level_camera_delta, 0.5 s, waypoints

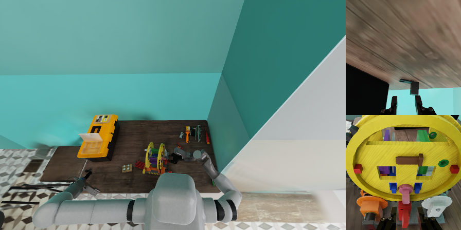R -40 1059 410, -86 49 12, 13 0 99, 32. L -708 1129 309, -31 78 55, -66 24 -71, 28. Camera 1192, -1 77 64, 100 1 0

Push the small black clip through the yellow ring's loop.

R500500500500500500501 L464507513501516523499
